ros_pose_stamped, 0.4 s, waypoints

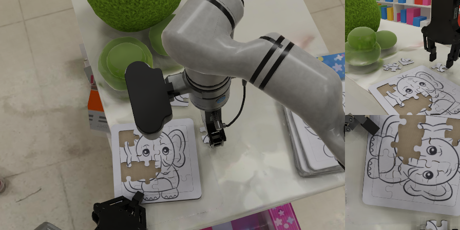R 416 -76 25, -1 -9 -100, 100 -5 0, 37. L 344 66 13, 61 -65 -45, -73 -69 0, 0. Camera 125 79 839, 37 -12 -92, -30 -95 0
right_pose: {position: {x: 0.4156, y: -0.0763, z: 0.0252}, orientation: {x: 0.724, y: 0.688, z: -0.034, w: 0.031}}
right_gripper: {position: 0.0366}
left_pose: {position: {x: 0.3435, y: 0.0659, z: 0.0134}, orientation: {x: 0.781, y: -0.337, z: 0.483, w: 0.208}}
left_gripper: {position: 0.0000}

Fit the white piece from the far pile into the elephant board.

right_pose: {position: {x: 0.4159, y: -0.0749, z: 0.0123}, orientation: {x: 0.728, y: 0.684, z: -0.035, w: 0.030}}
right_gripper: {position: 0.0371}
left_pose: {position: {x: 0.3436, y: 0.0658, z: 0.0135}, orientation: {x: 0.781, y: -0.338, z: 0.483, w: 0.207}}
